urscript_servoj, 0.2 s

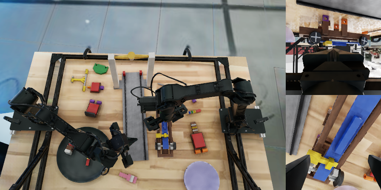R joints 2 108 91 -74 -11 64, -48 -115 130, -19 -5 -98, 44 -90 -4, 73. L joints -24 107 56 12 -48 -31, -117 18 117, 37 -82 -44, 91 41 -1, 0. Camera -307 -1 1037, 40 -1 -92, 1 -100 2
servoj([0.0384, 1.8886, 1.5829, -1.2967, -0.1856, 1.1110]) # right
rq_move(22) # right
servoj([-0.4275, 1.8611, 0.9778, 0.2075, -0.8377, -0.5477]) # left
rq_move(255) # left

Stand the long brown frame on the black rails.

servoj([0.0097, 1.8733, 1.5161, -1.2427, -0.2190, 1.2502]) # right
rq_move(3) # right
